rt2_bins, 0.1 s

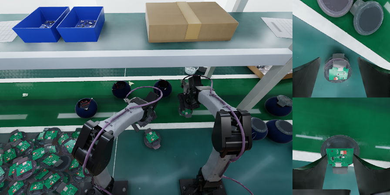R 404 -219 88, 43 5 -90, 16 -99 2, 58. L 303 44 93, 38 12 -92, 57 -81 12, 86. Camera -83 44 799, 63 -2 -77, -3 -100 0

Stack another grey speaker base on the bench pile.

0 121 136 130 128 129 132 130 136 133 125 130 128 131 0
